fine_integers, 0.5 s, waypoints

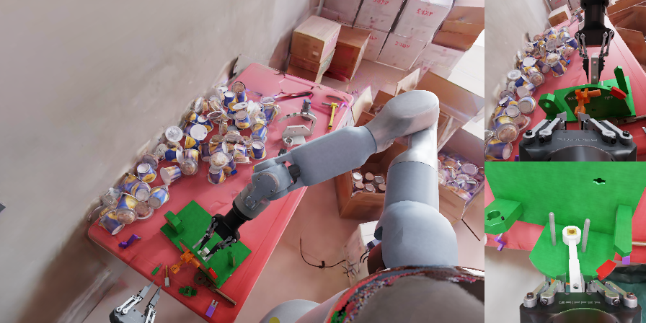R 387 -96 136, 30 65 -70, -95 12 -29, 23. L 411 49 198, 29 -81 -51, -90 -6 -43, 19. Camera 149 61 906, 34 -50 -80, -82 -57 0
38680,-9567,13606,-16721,16914,3531,2299,41131,4880,19753,15864,-18868,13241,1856

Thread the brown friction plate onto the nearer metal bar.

38786,-11250,15027,-16712,17362,4255,2195,41129,4878,19750,15876,-18849,13234,1918
